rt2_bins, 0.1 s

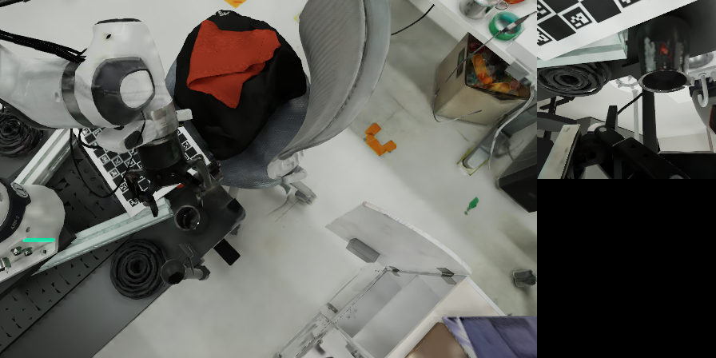R 198 245 268, 60 -36 -71, 50 87 -2, 85. Camera 392 309 950, -18 16 -97, 66 75 0

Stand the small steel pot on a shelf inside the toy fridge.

0 128 127 127 128 128 128 10
